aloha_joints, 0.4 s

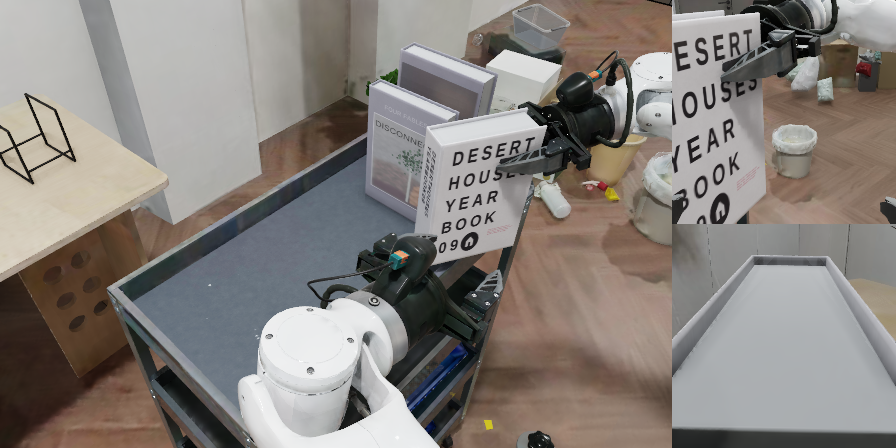R joints -56 -44 59 -97 48 22 39, 516 -48 248, 43 88 -19, 90 -44 0, 47. L joints 55 -32 -59 -86 -52 8 -76, 430 141 238, 5 -98 -18, -100 -5 0, 77. Camera 219 536 678, 53 -52 -67, -69 -72 0
[0.965, -0.565, -1.037, -1.494, -0.915, 0.140, -1.321, 1.00, -0.970, -0.768, 1.033, -1.688, 0.839, 0.391, 0.685, 0.61]

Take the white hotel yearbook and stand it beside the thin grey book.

[0.934, -0.539, -0.982, -1.492, -0.951, 0.117, -1.309, 1.00, -0.998, -0.981, 1.028, -1.774, 0.775, 0.543, 0.142, 0.04]
